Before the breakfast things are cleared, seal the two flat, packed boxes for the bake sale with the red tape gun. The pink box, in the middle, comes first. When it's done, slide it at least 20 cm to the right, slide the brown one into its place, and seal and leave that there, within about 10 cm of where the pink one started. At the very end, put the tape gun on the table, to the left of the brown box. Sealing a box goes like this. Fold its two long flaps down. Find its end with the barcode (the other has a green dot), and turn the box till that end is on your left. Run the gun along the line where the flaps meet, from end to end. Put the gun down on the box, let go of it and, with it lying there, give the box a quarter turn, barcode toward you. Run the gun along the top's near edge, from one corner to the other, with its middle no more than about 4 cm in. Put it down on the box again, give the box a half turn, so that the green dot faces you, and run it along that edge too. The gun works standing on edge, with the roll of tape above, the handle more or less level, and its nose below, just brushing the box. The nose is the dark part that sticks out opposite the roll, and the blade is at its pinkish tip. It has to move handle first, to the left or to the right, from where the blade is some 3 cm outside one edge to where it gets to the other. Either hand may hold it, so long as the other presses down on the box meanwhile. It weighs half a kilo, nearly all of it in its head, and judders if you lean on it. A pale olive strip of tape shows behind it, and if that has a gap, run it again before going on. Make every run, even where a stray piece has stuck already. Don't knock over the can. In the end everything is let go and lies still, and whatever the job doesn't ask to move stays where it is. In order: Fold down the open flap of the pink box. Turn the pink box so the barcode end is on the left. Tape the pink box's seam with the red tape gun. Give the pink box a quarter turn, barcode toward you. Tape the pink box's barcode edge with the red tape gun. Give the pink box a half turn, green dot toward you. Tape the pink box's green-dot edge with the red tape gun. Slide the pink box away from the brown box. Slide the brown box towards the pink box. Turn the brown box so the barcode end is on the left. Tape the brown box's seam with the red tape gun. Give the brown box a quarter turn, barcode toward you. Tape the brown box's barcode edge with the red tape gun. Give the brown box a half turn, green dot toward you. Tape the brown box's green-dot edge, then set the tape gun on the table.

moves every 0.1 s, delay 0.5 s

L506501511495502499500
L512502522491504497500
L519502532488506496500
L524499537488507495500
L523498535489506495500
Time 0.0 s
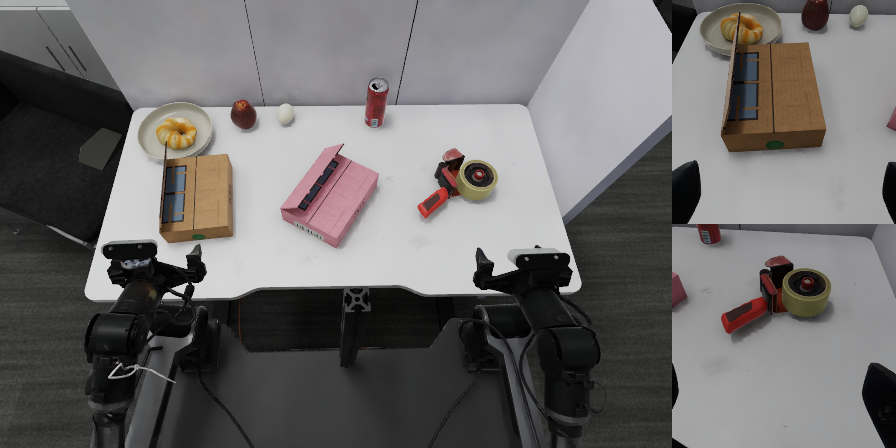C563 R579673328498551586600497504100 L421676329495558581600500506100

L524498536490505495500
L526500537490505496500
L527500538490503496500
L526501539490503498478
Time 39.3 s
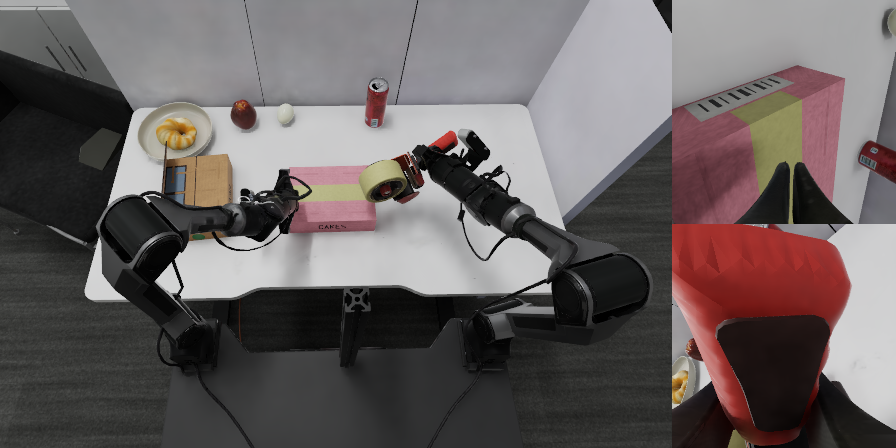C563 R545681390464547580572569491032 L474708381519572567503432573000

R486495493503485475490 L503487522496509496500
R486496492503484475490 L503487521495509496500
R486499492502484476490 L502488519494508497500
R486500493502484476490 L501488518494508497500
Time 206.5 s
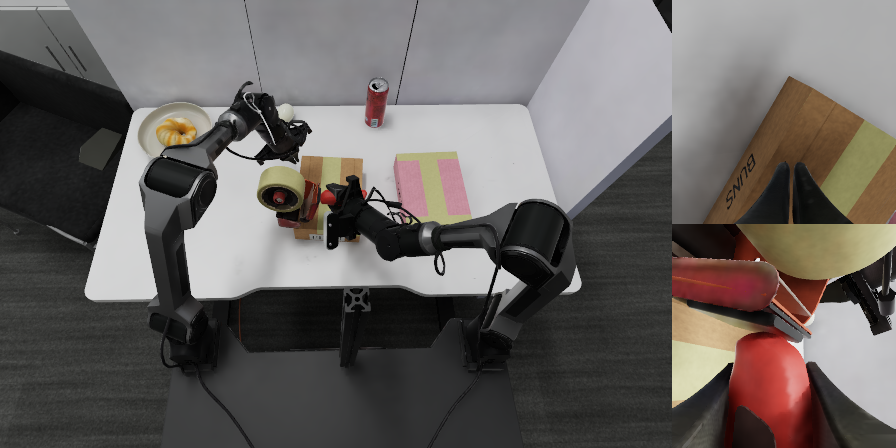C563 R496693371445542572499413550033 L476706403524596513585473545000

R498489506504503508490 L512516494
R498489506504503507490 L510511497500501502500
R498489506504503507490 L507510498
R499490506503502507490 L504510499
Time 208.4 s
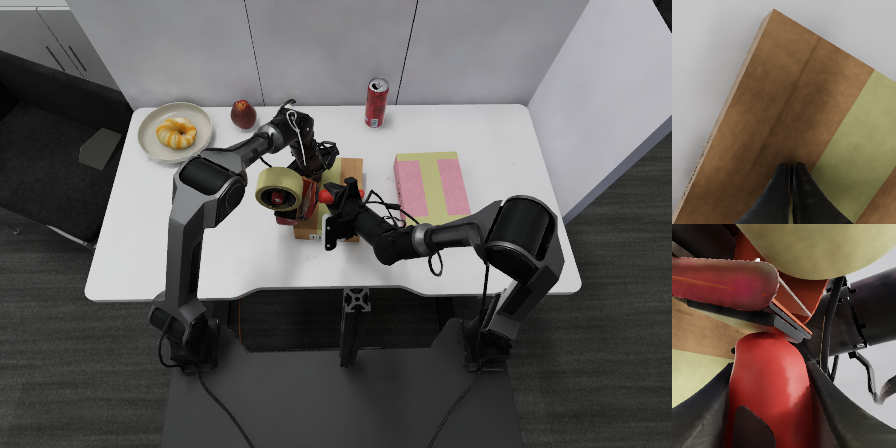C563 R494694372444536574501410544033 L488717397516598506589483541000

L501512497
L501511497
R500506500 L501511497
R500513500 L501512497
R500518499 L501512497
R500521498 L501511497
R500520498 L501511497
R500518498 L501512497
R506511498 L501512497
R511505498 L501511497
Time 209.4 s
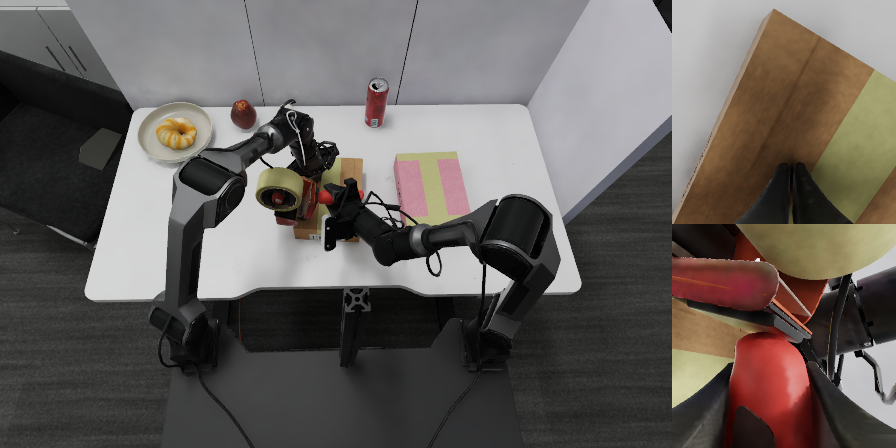C563 R494696373444536575502410545033 L488717397516598506589482541000

R519502498 L501511497
R525502498 L501512497
R532502497 L501512497
R537503497 L501512497
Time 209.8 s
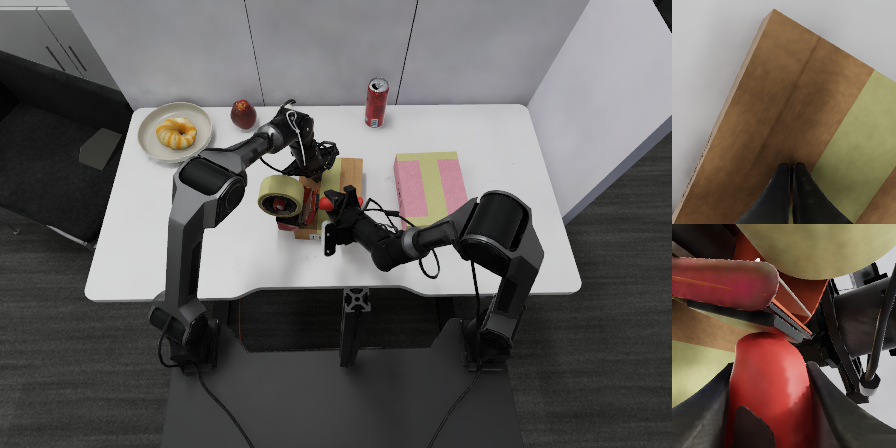C563 R495702373445536575502411545033 L488717397516598506589482541000

R539504496 L500512496
R541506496 L500511496
R540506495 L500511496
R539506495 L499510496
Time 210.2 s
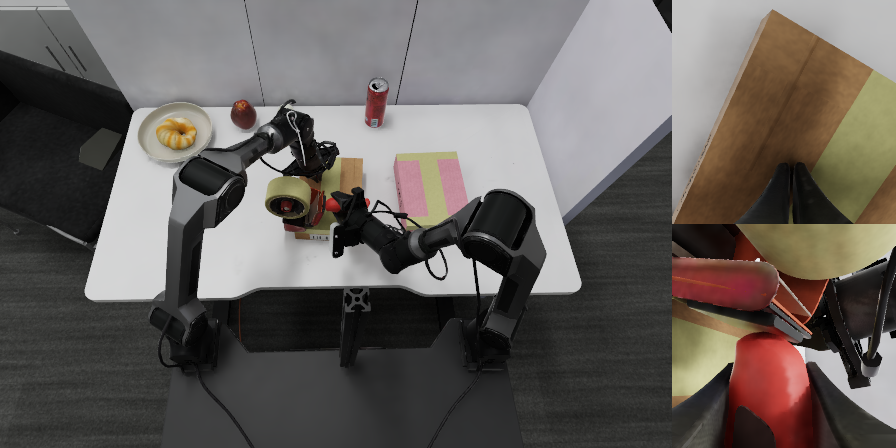C563 R499702372444535575503410544033 L488717397517598507589482541000

R539506494499500497490 L499510496
R539506494 L499510496
R539506493 L499510496
R538506493 L500510496
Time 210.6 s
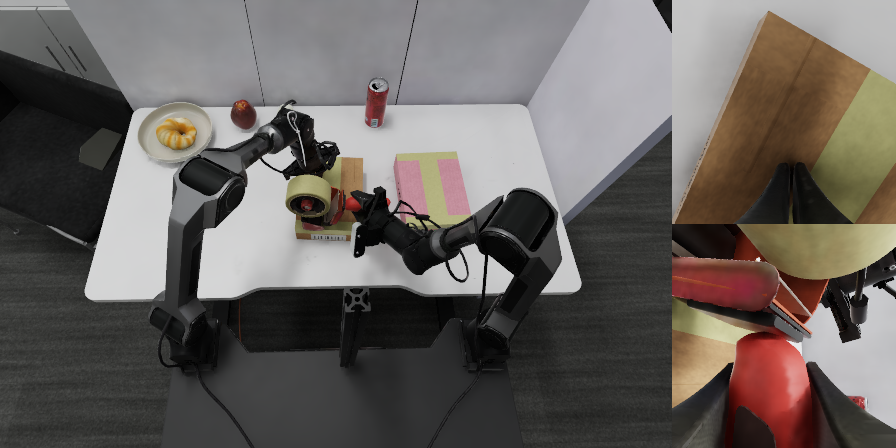C563 R511702372444534575504410543033 L488717398517598507589482541000

R538506492 L499510496
R537506492 L499510496
R536507491498499498490 L499510496
R534507490498499498490 L499510496
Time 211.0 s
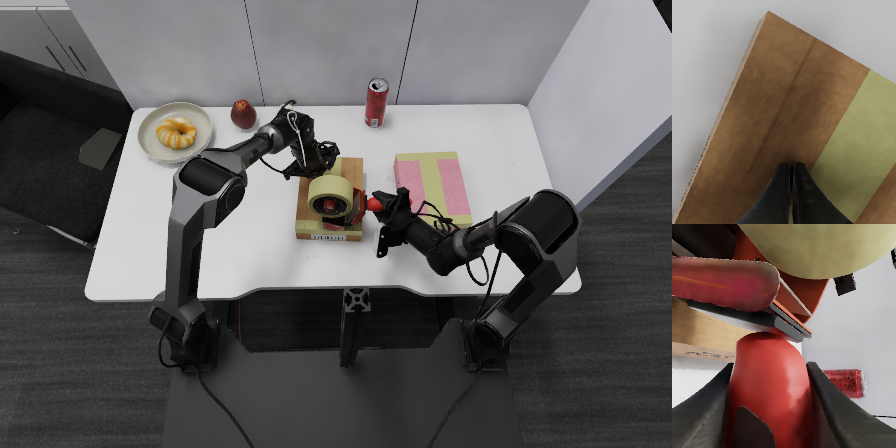C563 R523702372445534576504410543033 L488717398517598507589482541000

R530507490498499498490 L499510496
R526507490497499499490 L499510496
R519498491497498500490 L499510496
R514490491497498501490 L499510496
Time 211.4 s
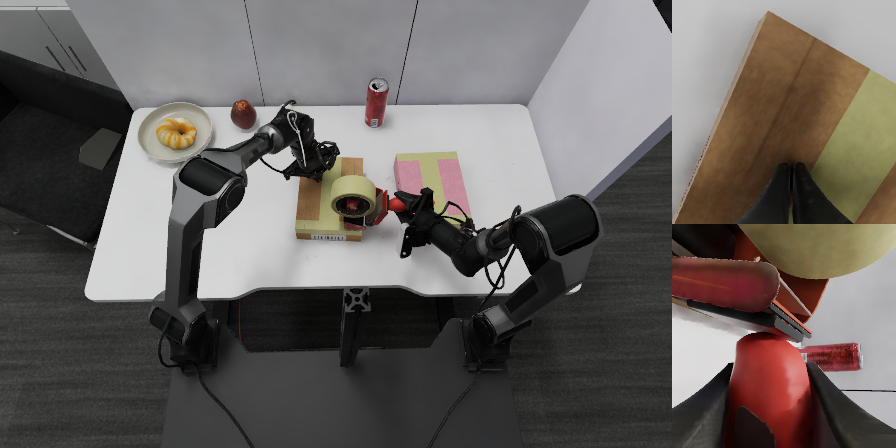C563 R536702372445534576504410543033 L488717398517598507589481541000

R510482492497499500490 L499510496
R508477495497501500490 L499510496
R507486497496502500490 L499510496
R506497498496503500490 L499510496
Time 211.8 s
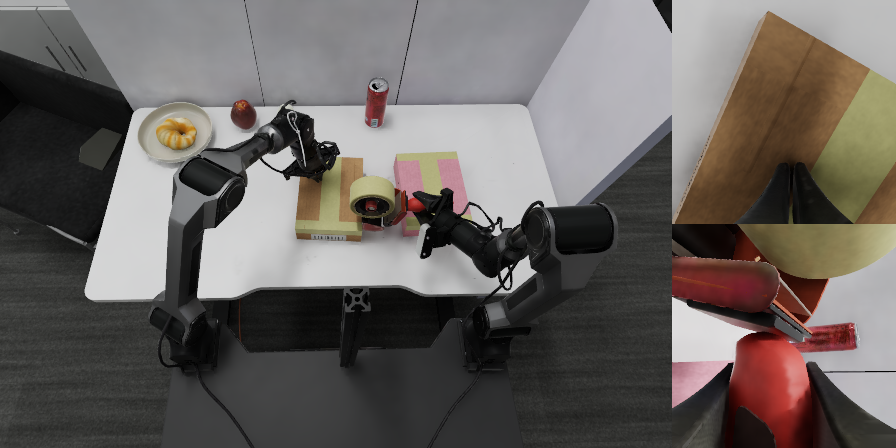C563 R546701372445534577503409542033 L488717398517598507589481541000

R505505498496503500490 L499510496
R505507499496503500490 L499510496
R504506500497503500490 L499510496
R504505500497502501490 L499510496
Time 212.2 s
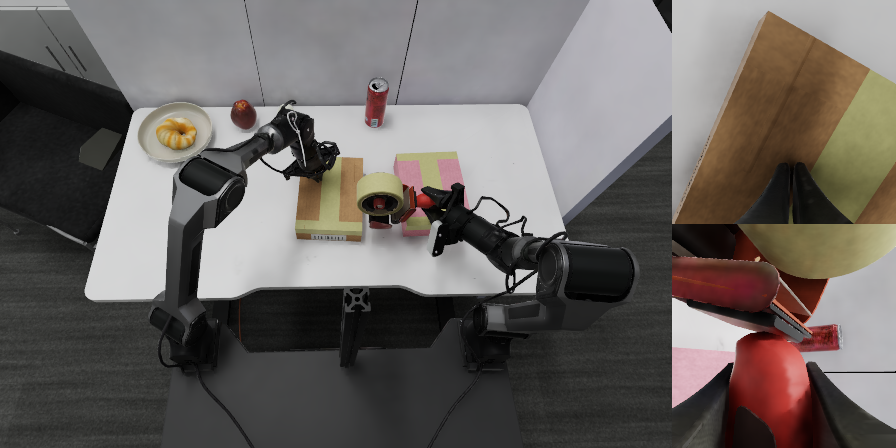C563 R548693371443533575502409541033 L488717398517598507589481541000

R503504500498502501490 L499510496
R503503500 L499510496
R501503499 L499510496
R501503499 L499510496
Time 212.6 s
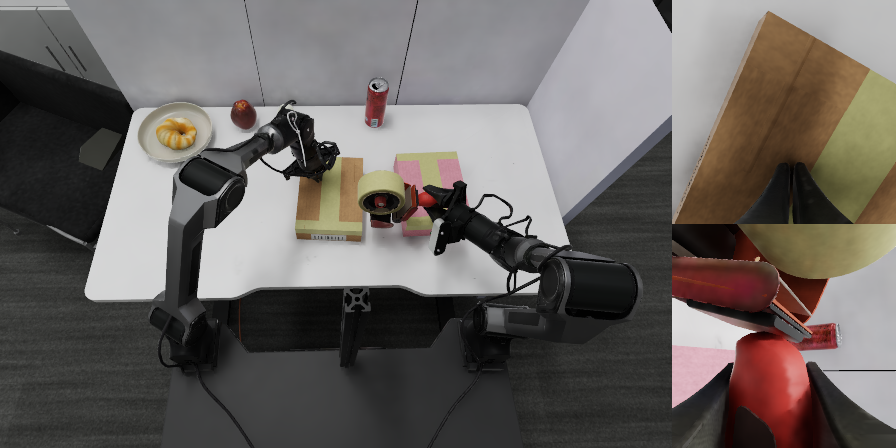C563 R549692370443534575501409542033 L488717398517598507589481541000

R500502499 L499510496
L499510496
L499510496
L499510496
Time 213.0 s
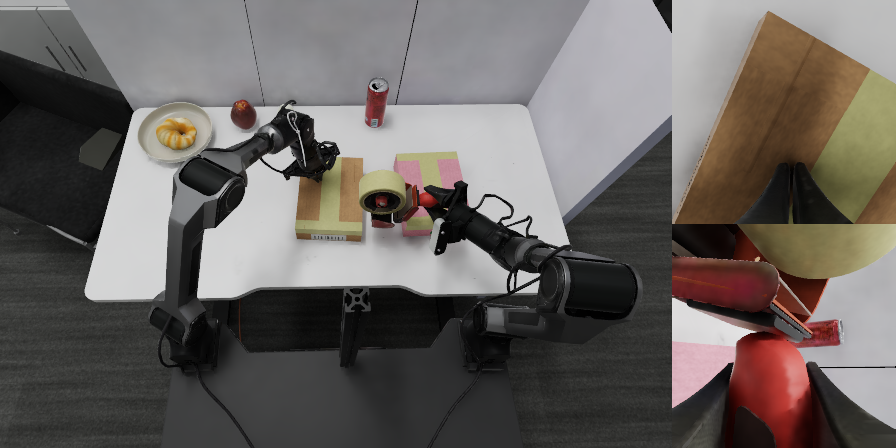C563 R549692370444535575502410543033 L488717398517598507589481541000

L499510496
L499510496
R494491499502498500490 L499510496
R488481498503496501490 L499510496
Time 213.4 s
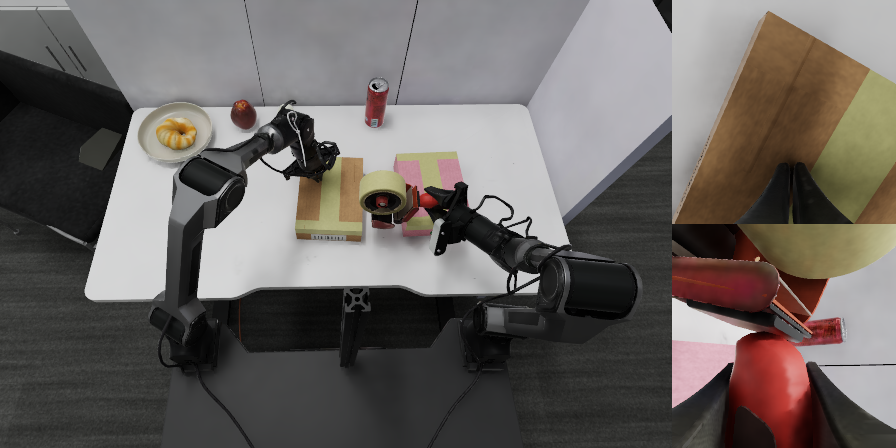C563 R550693370445535576503410544033 L488717398517598507589481541000

R476480494507493503490 L499510496
R465481491511490504490 L499510496
R467485491512491502490 L499510496
R467488489513491501490 L499510496
R465491487514491498490 L499510496
R469493489512492498490 L499510496
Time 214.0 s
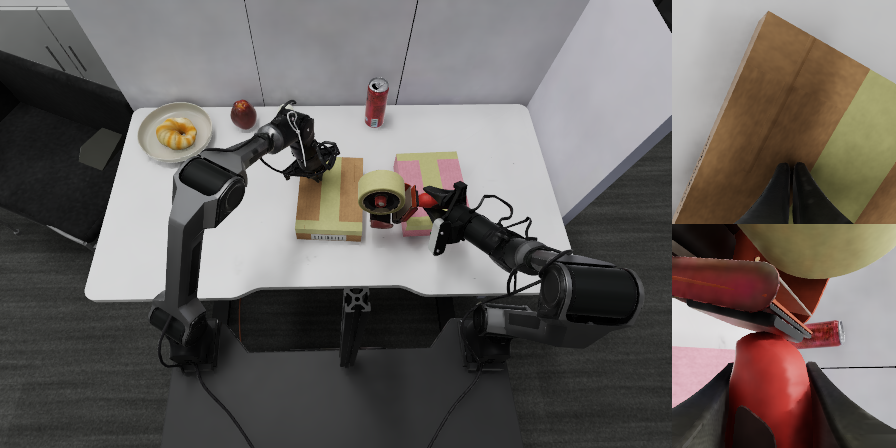C563 R548691369443534575503410543033 L488717398517598507589481541000

R467493486512491497490 L499510496
R465492484511490496490 L499510496
R464491482510490496490 L499510496
R463490480511491497490 L499510496
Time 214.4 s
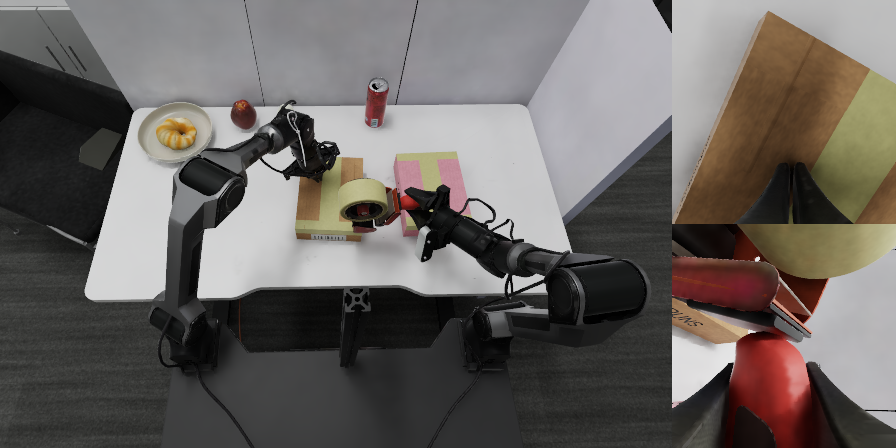C563 R536688366434525571500405533033 L488717398517598507589481541000

R462490479511493498490 L499510496
R463489480512494499490 L499510496
R463490479512494499490 L499510496
R463491477512494498490 L499510496
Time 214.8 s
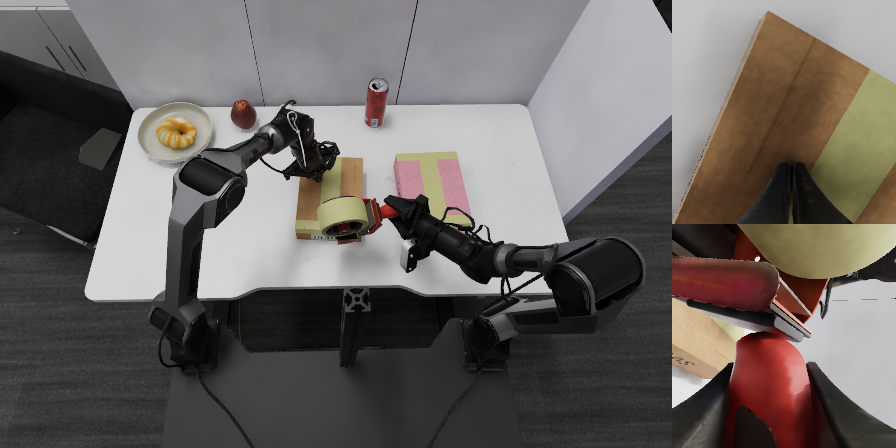C563 R525687360427521565492403522033 L488717398517598507589481541000

R464493475511494497490 L499510496
R464496473509495496490 L499510496
R464499473507495496490 L499510496
R464500473505496495490 L499510496
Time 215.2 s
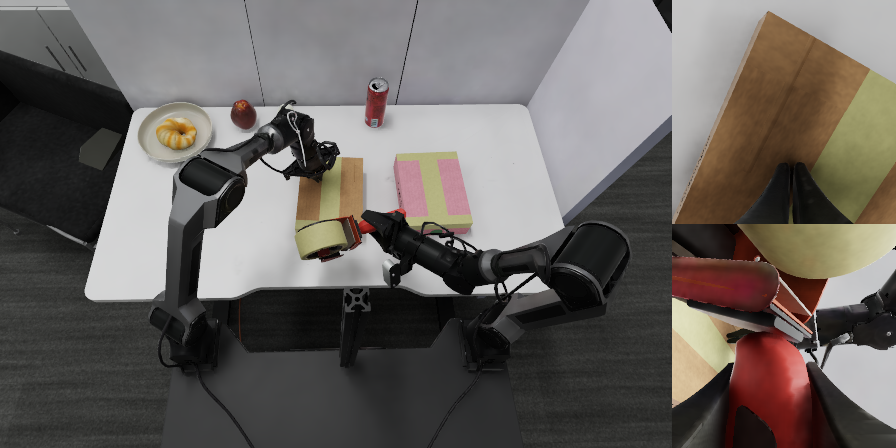C563 R513688352422520560484402512033 L488717398517598507589481541000

R466500488499502498490 L499510496
R467501502492507500490 L499510496
R475499520487511503490 L499510496
R483496530485513506490 L499510496
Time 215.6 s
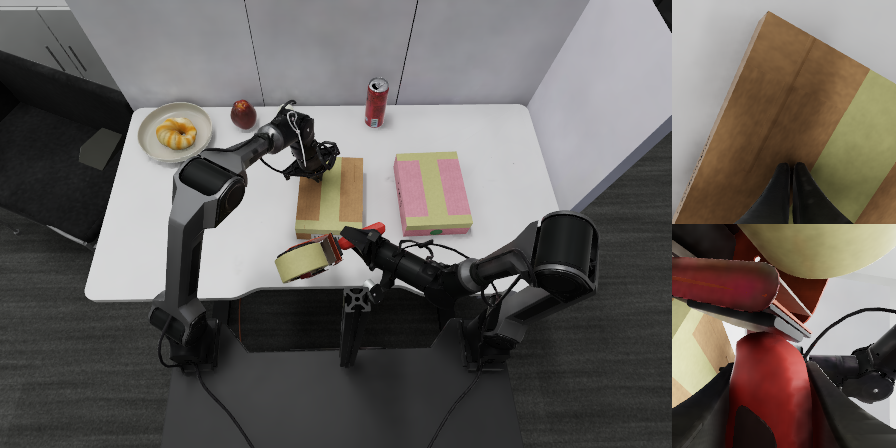C563 R503691343420521557475403501033 L488717398517598507589481541000

R490491536486513508490 L499510496
R494489540486513510490 L499510496
R495488528491508509490 L499510496
R497487528492507509490 L499510496
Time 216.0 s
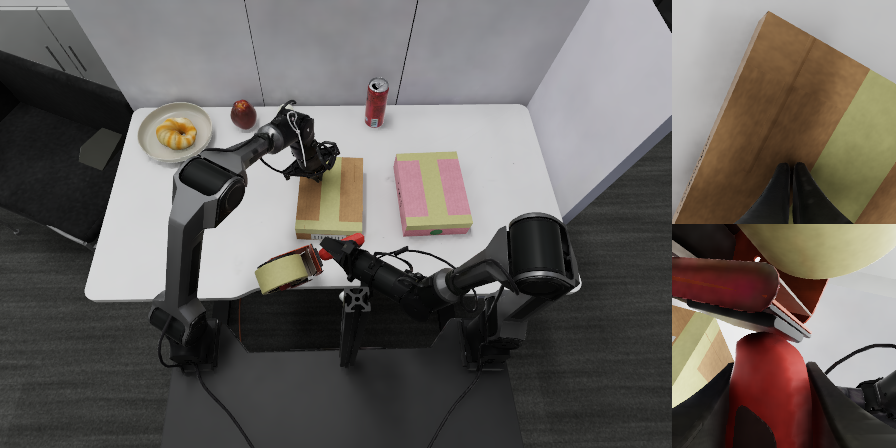C563 R493693340424527560470405505033 L488717398517598507589481541000

R499486530492508510490 L499510496
R497486527492506509490 L499510496
R498485526494506509490 L499510496
R499485523495504508490 L499510496
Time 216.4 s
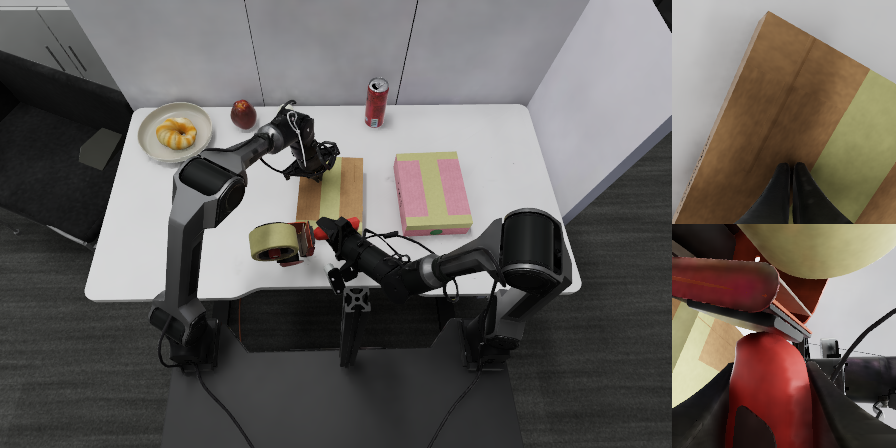C563 R492694353435533568478406525033 L488717398517598507589481541000

R499486520496503508490 L499510496
R498486518497503507490 L499510496
R495486514498501506490 L499510496
R493489509500499505490 L499510496
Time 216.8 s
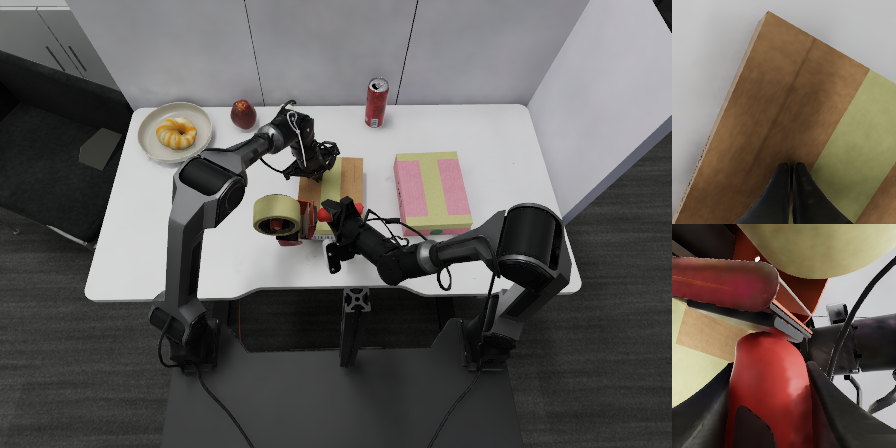C563 R494693362441535573489407536033 L488717398517598507589481541000

R493492505501498504490 L499510496
R492494503501497503490 L499510496
R491494503502497503490 L499510496
R492493503503497503490 L499510496
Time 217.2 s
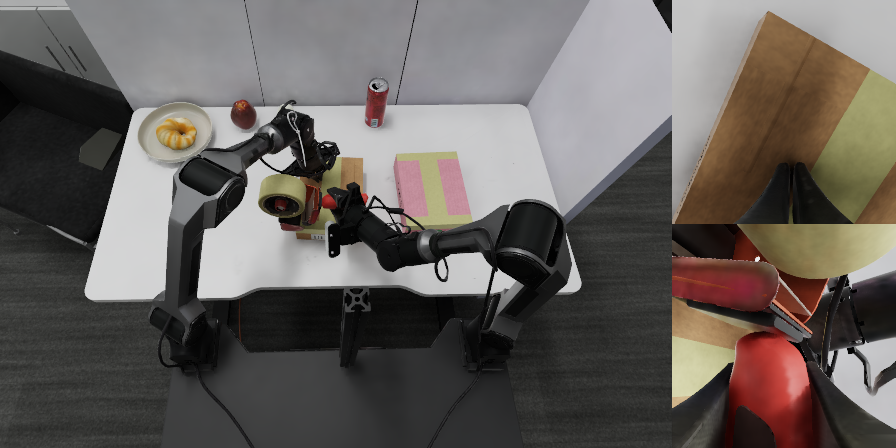C563 R497693370446537575498410543033 L488717398517598507589481541000

R492491503503498504490 L499510496
R493488503504498504490 L499510496
R493485502504497504490 L499510496
R493484501504497503490 L499510496
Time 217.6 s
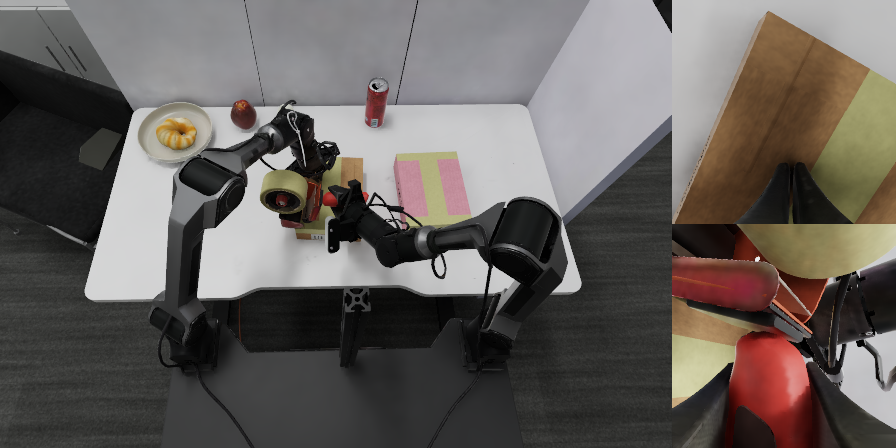C563 R497695371447539575500411546033 L488717398517598507589481541000

R492485501504497503490 L499510496
R492485500504497503490 L499510496
R493485500504497503490 L499510496
R493486501504497502490 L499510496
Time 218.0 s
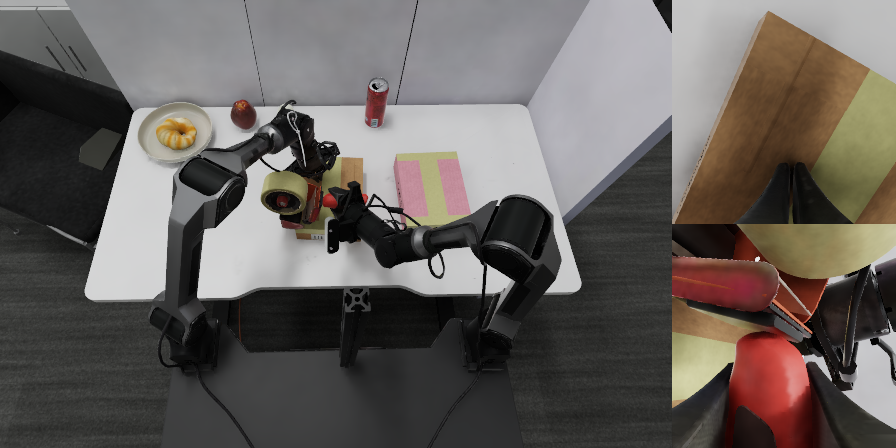C563 R497698372447539575501412547033 L488717398517598507589481541000

R495488501503498502490 L499510496
R497490501 L499510496
R499493501 L499510496
R500497501 L499510496
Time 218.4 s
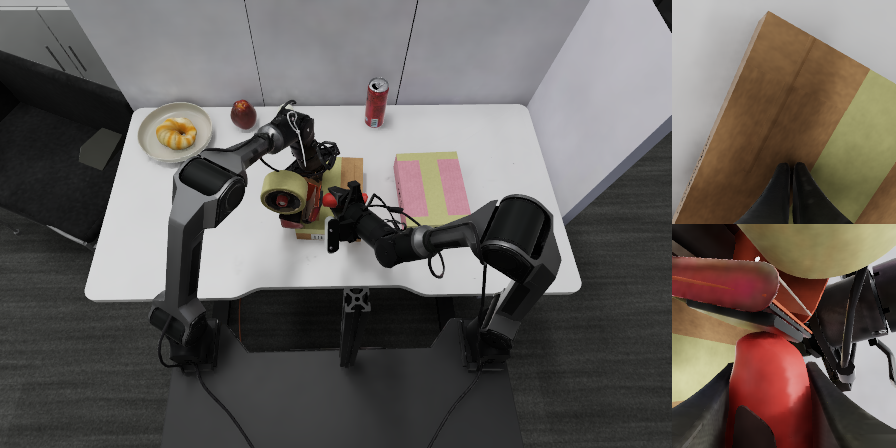C563 R497697372447539575501411546033 L488717398517598507589481541000

L499510496
L499510496
L499510496
R500507500 L499510496
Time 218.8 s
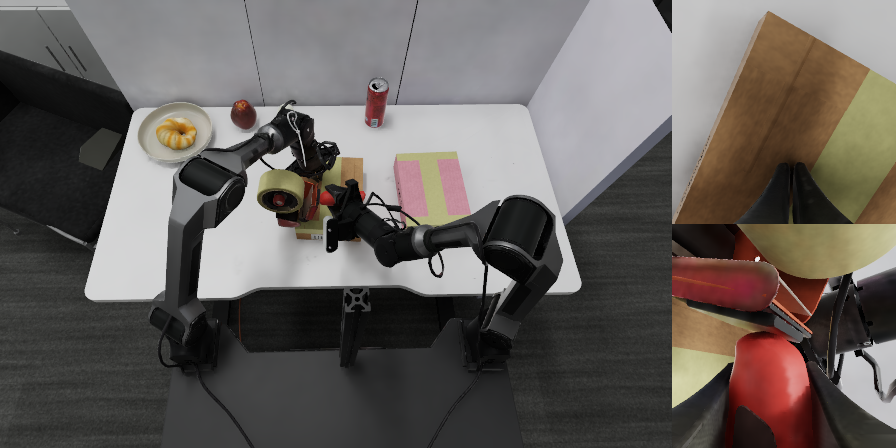C563 R495695372444536575501410544033 L488717398517598507589481541000

R500513500 L499510496
R500520500 L499510496
R501527499 L499510496
R502529498 L499510496
R503527497498499498490 L499510496
R508520497 L499510496
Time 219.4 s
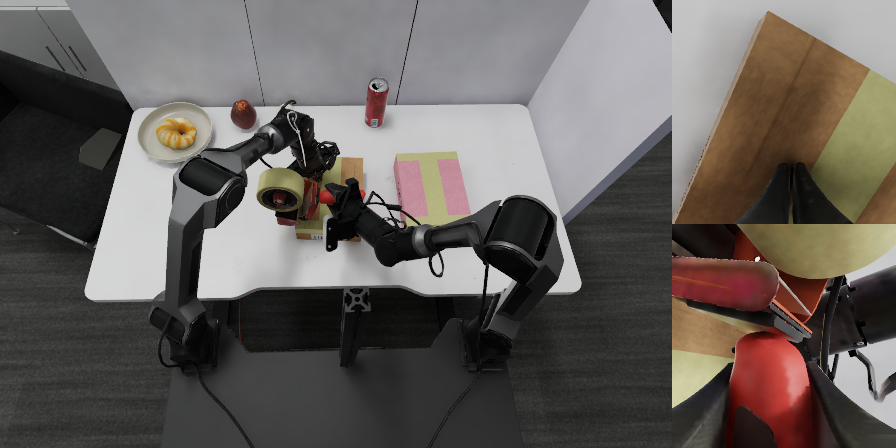C563 R495694372444535575502410543033 L488717398517598507589481541000

R514513497 L499510496
R521509497 L499510496
R526508497 L499510496
R531506497 L499510496
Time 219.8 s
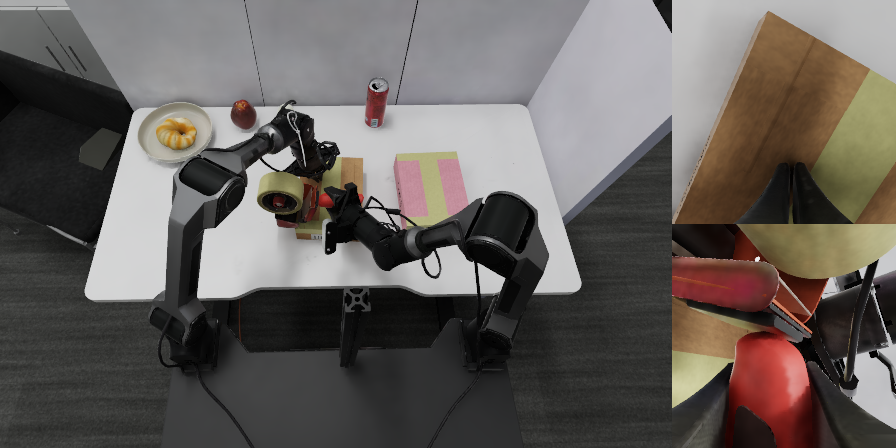C563 R494700373444534575503410543033 L488717398517598507589481541000

R535506497 L499510496
R538507496 L499510496
R540509495498501498490 L499510496
R540510495498500497490 L499510496
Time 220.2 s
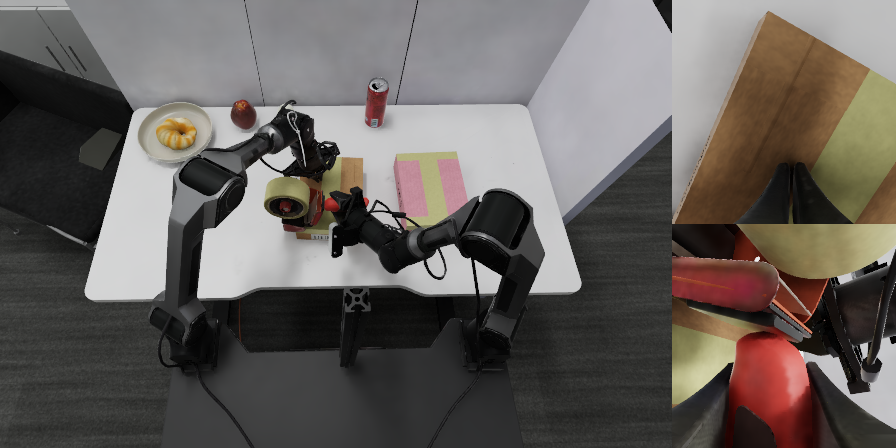C563 R499703373443535575502410543033 L488717398517598507589481541000

R539509494498500497490 L499510496
R538509494498500497490 L499510496
R538510493498500497490 L499510496
R538510493497500498490 L499510496
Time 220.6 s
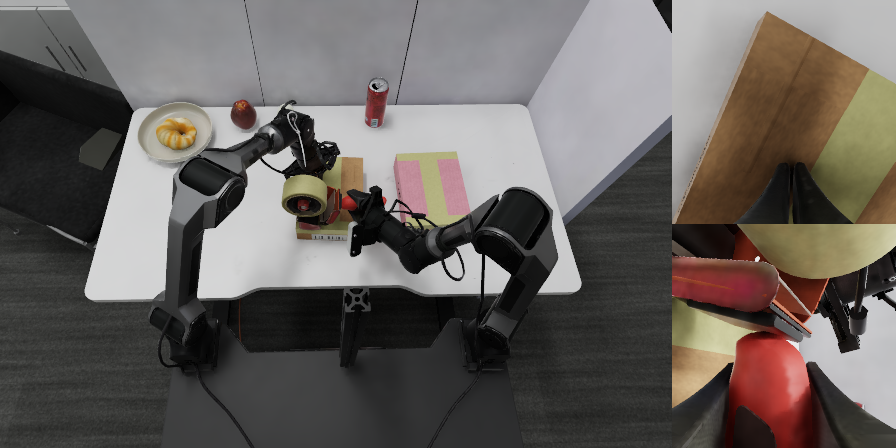C563 R509702373443533575503409542033 L488717398517598508589481541000

R538510492497499498490 L499510496
R538510492497499498490 L499510496
R537510491497499498490 L499510496
R535510490497499498490 L499510496
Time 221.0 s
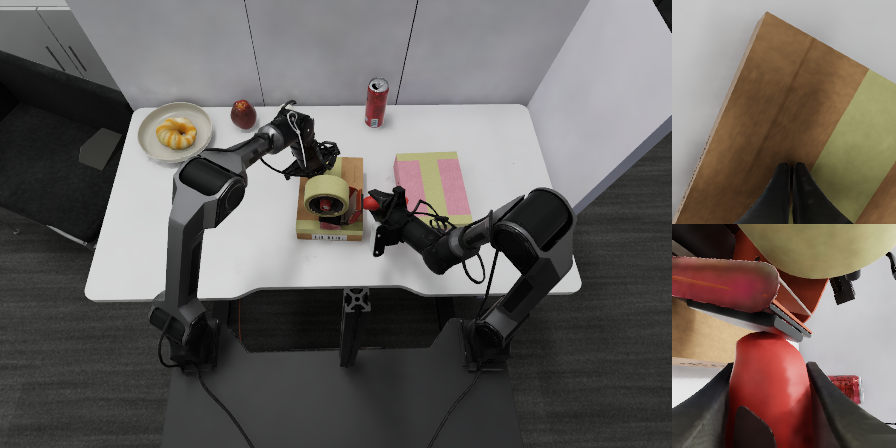C563 R521701373444533576503409542033 L488717398517598508589481541000

R534511490497499498490 L499510496
R529510490496499498490 L499510496
R525511489496500499490 L499510496
R519503490495500500490 L499510496
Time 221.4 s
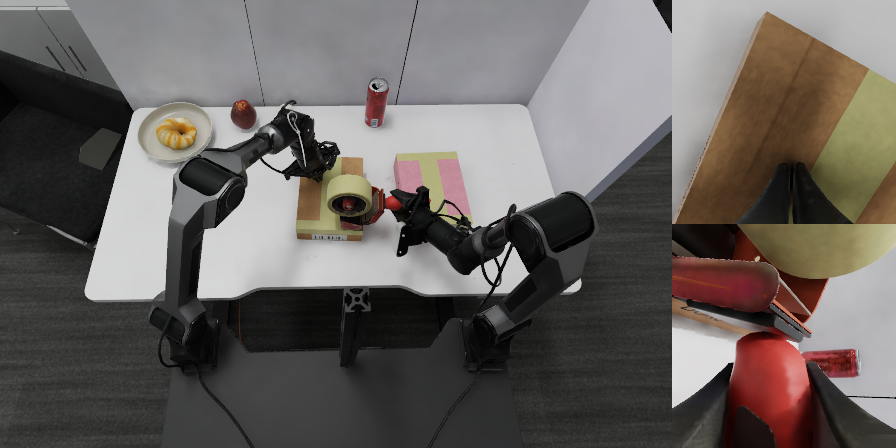C563 R534701373444533576503409542033 L488717398517598508589481541000

R515493491495499501490 L499510496
R511485492495500501490 L499510496
R508481494495501500490 L499510496
R506492495494502500490 L499510496
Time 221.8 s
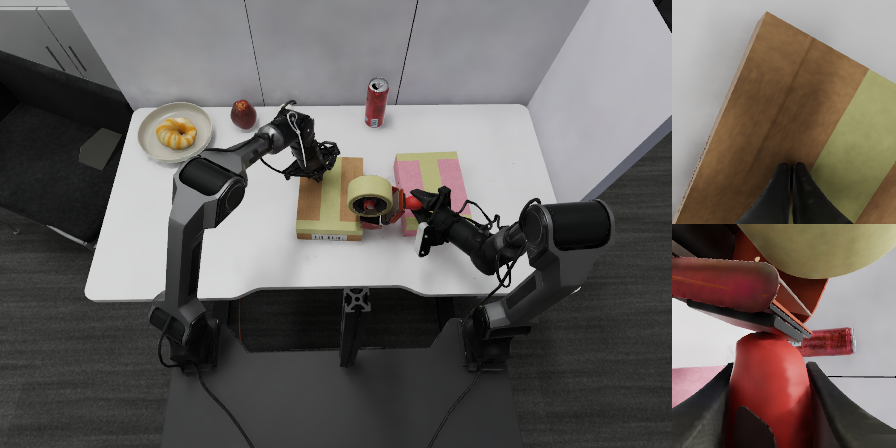C563 R545701373444533576502408540033 L488717398517598508589481541000

R505503497493503501490 L499510496
R505510498494503501490 L499510496
R505511499495504501490 L499510496
R505510500495504501490 L499510496
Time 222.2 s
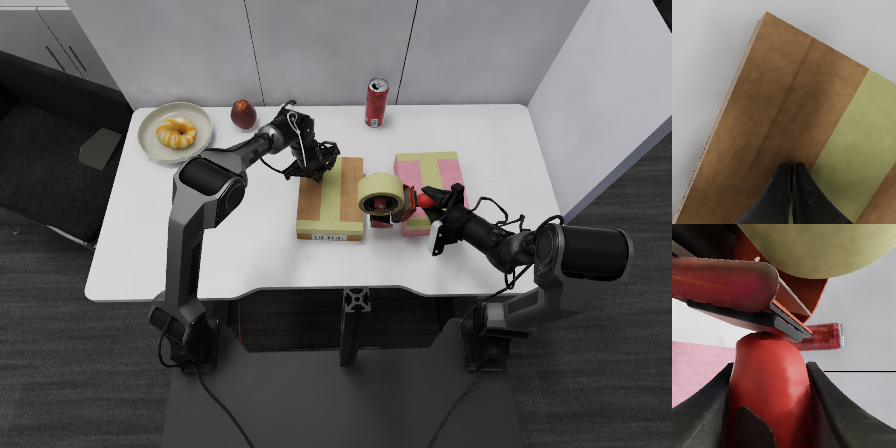C563 R549695372442532575501408539033 L488717398517598508589481541000

R505510500495504501490 L499510496
R504509500496503501490 L499510496
R503507499496503501490 L499510496
R502505499497502501490 L499510496
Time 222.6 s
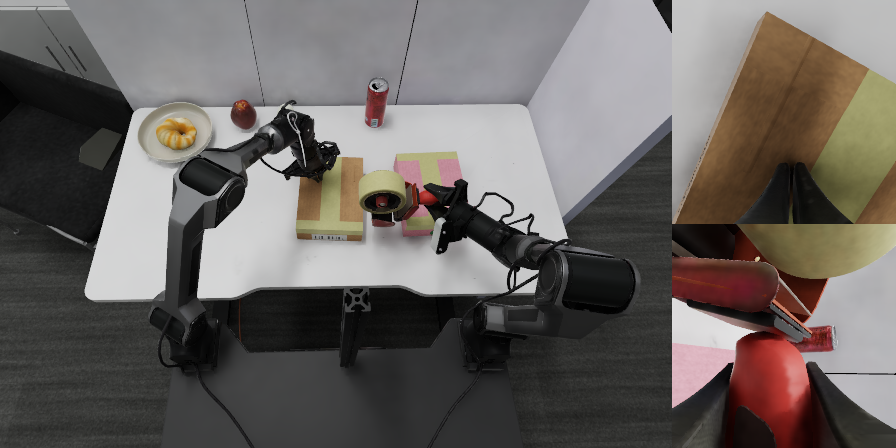C563 R549691371442533575500408540033 L488717398517598508589481541000

R501503499 L499510496
L499510496
L499510496
L499510496
